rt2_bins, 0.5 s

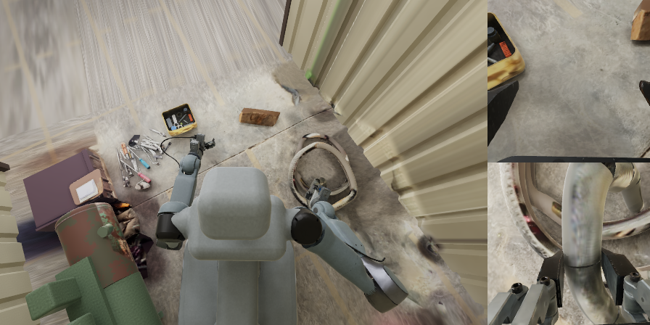R 209 -396 190, 46 -9 -89, -33 -94 -8, 32. L 536 220 215, 79 -11 -60, -15 -99 -2, 101. Camera -47 -21 1514, 31 1 -95, 2 -100 0

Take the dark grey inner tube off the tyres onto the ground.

0 84 110 123 121 135 90 255 128 128 128 128 128 128 0
